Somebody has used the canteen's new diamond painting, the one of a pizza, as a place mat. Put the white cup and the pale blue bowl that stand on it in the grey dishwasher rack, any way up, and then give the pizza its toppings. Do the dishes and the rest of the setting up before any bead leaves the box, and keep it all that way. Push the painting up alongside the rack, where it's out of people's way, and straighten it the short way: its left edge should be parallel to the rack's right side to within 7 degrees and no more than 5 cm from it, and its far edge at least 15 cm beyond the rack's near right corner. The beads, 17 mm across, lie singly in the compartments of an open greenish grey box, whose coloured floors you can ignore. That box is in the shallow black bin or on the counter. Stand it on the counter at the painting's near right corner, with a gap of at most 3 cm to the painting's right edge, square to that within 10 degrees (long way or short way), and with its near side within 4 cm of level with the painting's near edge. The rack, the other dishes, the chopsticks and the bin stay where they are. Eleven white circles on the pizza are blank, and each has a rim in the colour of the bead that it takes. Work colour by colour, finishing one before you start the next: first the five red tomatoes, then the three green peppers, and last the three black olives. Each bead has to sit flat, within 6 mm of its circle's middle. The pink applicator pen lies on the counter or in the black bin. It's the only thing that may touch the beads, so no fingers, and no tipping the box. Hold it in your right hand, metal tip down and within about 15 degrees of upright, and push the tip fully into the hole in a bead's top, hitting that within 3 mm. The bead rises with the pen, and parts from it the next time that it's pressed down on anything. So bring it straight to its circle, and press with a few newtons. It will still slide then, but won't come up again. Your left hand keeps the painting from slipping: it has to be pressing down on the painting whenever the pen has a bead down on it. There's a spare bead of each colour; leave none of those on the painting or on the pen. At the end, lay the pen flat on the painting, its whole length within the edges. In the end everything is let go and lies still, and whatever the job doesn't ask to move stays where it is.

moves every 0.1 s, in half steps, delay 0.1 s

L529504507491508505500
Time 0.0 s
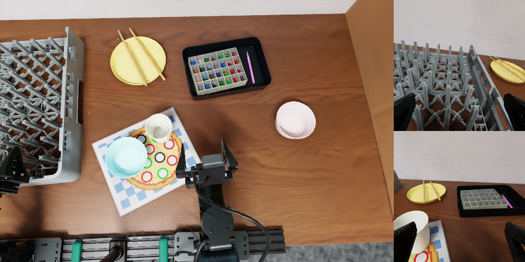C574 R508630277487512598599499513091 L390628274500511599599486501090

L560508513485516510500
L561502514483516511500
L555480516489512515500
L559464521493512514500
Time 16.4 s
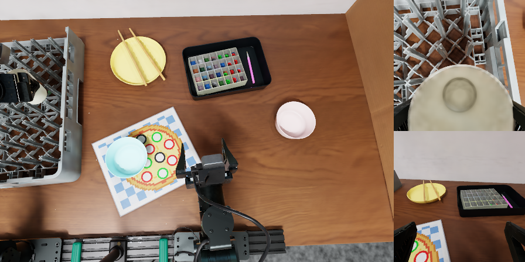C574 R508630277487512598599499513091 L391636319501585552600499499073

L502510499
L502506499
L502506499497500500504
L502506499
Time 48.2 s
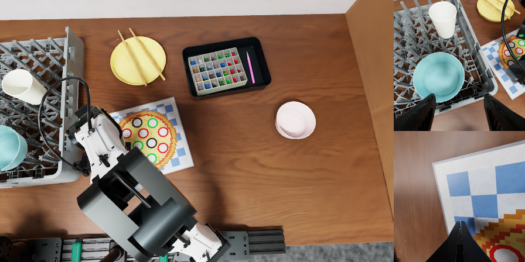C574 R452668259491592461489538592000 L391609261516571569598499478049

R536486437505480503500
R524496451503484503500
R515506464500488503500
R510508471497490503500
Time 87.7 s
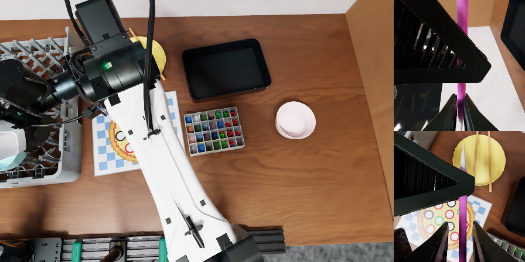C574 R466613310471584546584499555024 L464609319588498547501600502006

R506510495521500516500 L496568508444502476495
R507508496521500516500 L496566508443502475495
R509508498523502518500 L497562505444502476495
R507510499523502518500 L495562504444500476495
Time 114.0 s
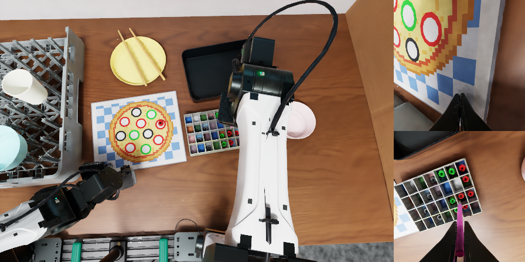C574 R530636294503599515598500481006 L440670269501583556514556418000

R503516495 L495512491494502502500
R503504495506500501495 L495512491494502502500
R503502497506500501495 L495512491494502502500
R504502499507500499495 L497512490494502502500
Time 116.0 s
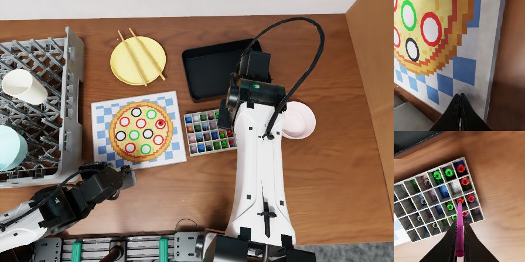C574 R531642294504598517598500481006 L440670269501583556514556418000

L495512491494502502500
R500508500497500500495 L497512490494502502500
R502514499496500501495 L497512490494502502500
R502520499493500501495 L495512491494502502500
R502522499493500501495 L495512491494502502500
R502526499491500502495 L495512491494502502500
R500532497488500502495 L495512491494502502500
R500536497487500503495 L497512490494502502500
R500532497488500502495 L495512491494502502500
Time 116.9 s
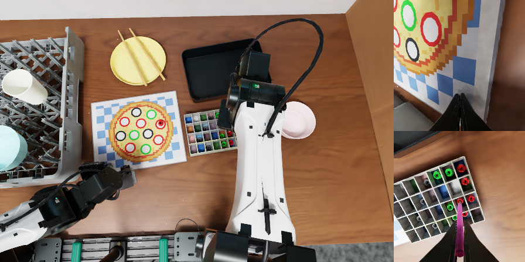C574 R531644294503599516598500481006 L440670269501583556514556418000

R500526497490500501495 L495512491494502502500
R502520499493500501495 L495512491494502502500
R502520499493500501495 L497512490494502502500
R502520499493500501495 L497512490494502502500
R502520499493500501495 L495512491494502502500
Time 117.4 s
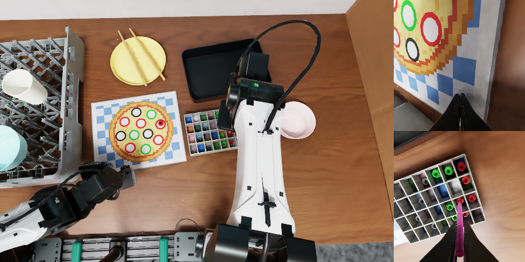C574 R531645294503599514598500482006 L440670269501583556514556418000

R502516499493500501495 L495512491494502502500
R502510499 L495512491494502502500
R500510500 L497512490494502502500
R500486497504500499495 L497512490494502502500
R502462496510502497495 L495512491494502502500
R501454492513502497495 L495512491494502502500
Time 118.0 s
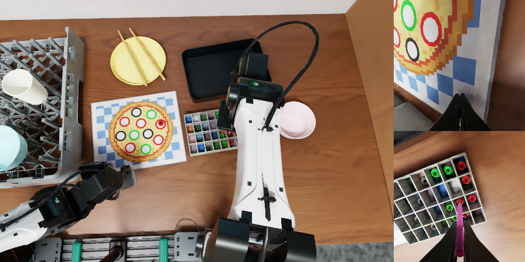C574 R531646293502599513598500482006 L440670269501583556514556418000

R501446489515502496495 L495512491494502502500
R500444484513502497495 L495512491494502502500
R499448483513502497495 L495512491494502502500
R497440487519500497495 L497512490494502502500
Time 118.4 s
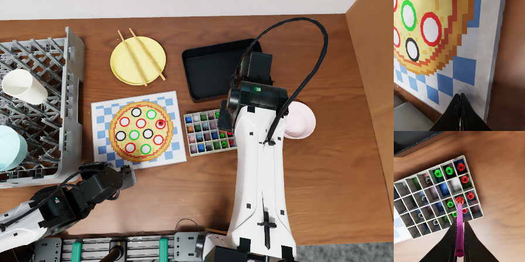C574 R531640292504598519598500481006 L440670269501583556514556418000

R495430488523500496495 L497512490494502502500
R473442502506492498495 L495512491494502502500
R452458517486482502495 L495512491494502502500
R430470535488476502495 L495512491494502502500
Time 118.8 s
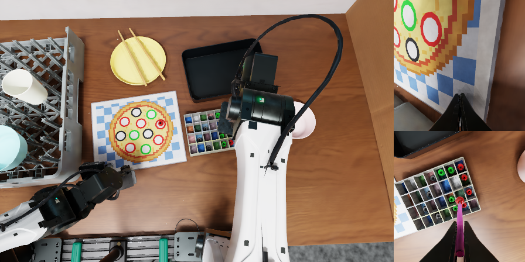C574 R528632290503598519599500484006 L440670269501583556514556418000

R418476542498472501495 L495512491494502502500
R422478526503476500495 L497512490494502502500
R420478522504478499495 L497512490494502502500
R414482522504478499495 L495512491494502502500
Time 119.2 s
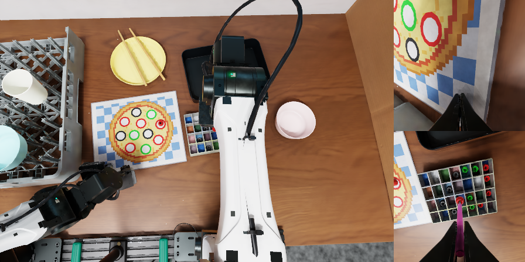C574 R516632294500599516600500500006 L440670269501583556514556418000

R413484520506478501495 L495512491494502502500
R413484520506478501495 L495512491494502502500
R413484523506478501495 L495512491494502502500
R412484526507478502495 L495512491494502502500
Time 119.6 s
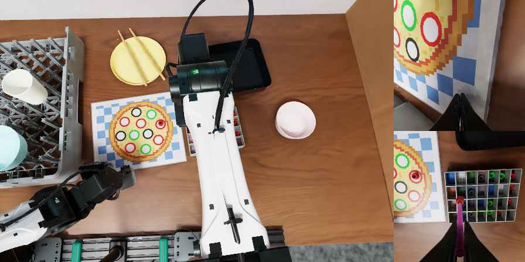C574 R504633295498599515599500514006 L440670269501583556514556418000

R411484525507480502495 L497512490494502502500
R408484524507480502495 L497512490494502502500
R407482526508480504495 L495512491494502502500
R405484524508478504495 L495512491494502502500
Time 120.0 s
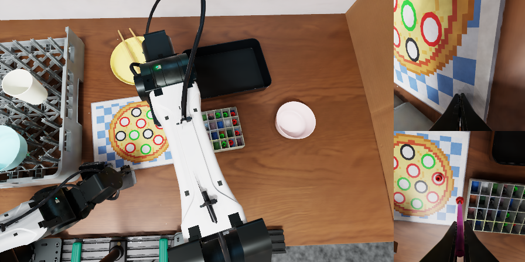C574 R490634297496599513596500528006 L440670269501583556514556418000

R405484524508478504495 L495512491494502502500
R405484524508478504495 L497512490494502502500
R404484522508476504495 L497512490494502502500
R403484521507476502495 L495512491494502502500
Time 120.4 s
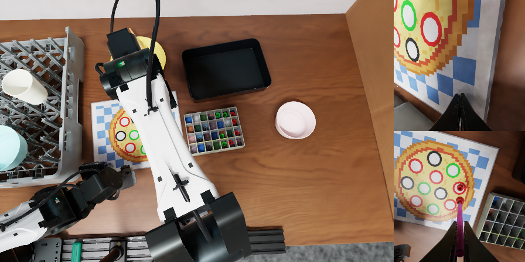C574 R477635299494599513591500540006 L440670269501583556514556418000

R407484520507476502495 L495512491494502502500
R433484514505482503495 L495512491494502502500
R458500509504488502495 L495512491494502502500
R471510509504492502495 L497512490494502502500
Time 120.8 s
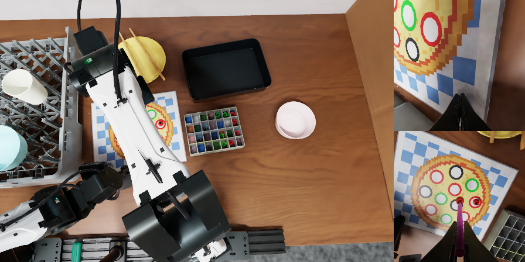C574 R465636301492599513587500550006 L440670269501583556514556418000

R472518510504494502495 L497512490494502502500
R474524503503494500495 L495512491494502502500
R483526496 L495512491494502502500
R488526492 L495512491494502502500
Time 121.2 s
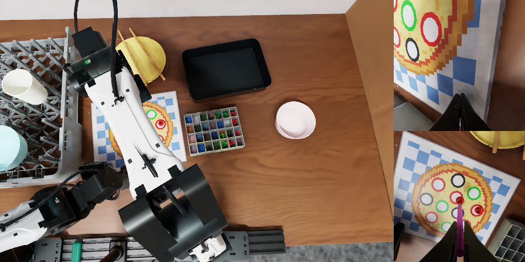C574 R463639304490598516586500551006 L440670269501583556514556418000

R491524492 L495512491494502502500
R489522493 L495512491494502502500
R489522493 L497512490494502502500
R489522493 L497512490494502502500
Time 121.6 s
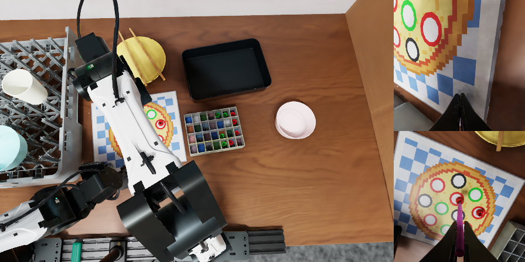C574 R463642304490598516586500551006 L440670269501583556514556418000

R491518492 L495512491494502502500
R490512491 L495512491494502502500
R488506492 L495512491494502502500
R489504493 L497512490494502502500
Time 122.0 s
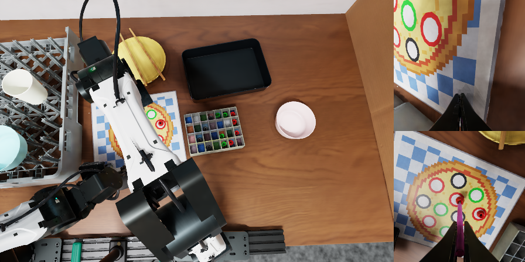C574 R463644304491598516586500551006 L440670269501583556514556418000

R489504493 L495512491494502502500
R489504493 L495512491494502502500
R491504495 L495512491494502502500
R495504497 L497512490494502502500
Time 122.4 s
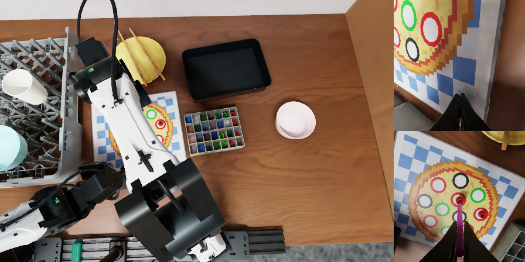C574 R462644303491598515585500552006 L440670269501583556514556418000

L497512490494502502500
L495512491494502502500
L495512491494502502500
L495512491494502502500
R502508499497500500495 L495512491494502502500
R502514499496500498495 L495512491494502502500
R502518499 L495512491494502502500
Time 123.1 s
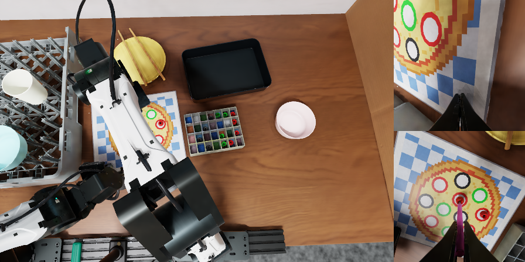C574 R461645303491598515585500553006 L440670269501583556514556418000

R502516499496500498495 L497512490494502502500
R502514499496500498495 L497512490494502502500
R502514499496500498495 L495512491494502502500
R502518499495500497495 L495512491494502502500
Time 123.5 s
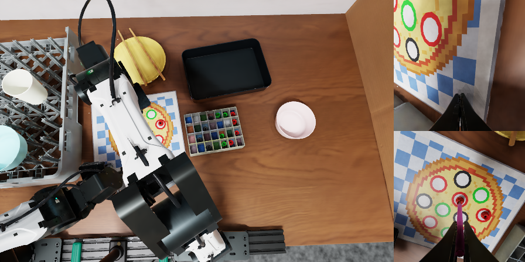C574 R461648303492599513585500553006 L440670269501583556514556418000

R502514499 L495512491494502502500
R502514499 L497512490494502502500
R500514500 L497512490494502502500
R500512500 L495512491494502502500
R500512500 L495512491494502502500
R500514500 L495512491494502502500
R500514500 L495512491494502502500
R500512500 L495512491494502502500
R500474500505500503495 L497512490494502502500
R500438503513500510495 L497512490494502502500
R500414503519500513495 L495512491494502502500
R498390501527500517495 L495512491494502502500
R528396508513508510495 L495512491494502502500
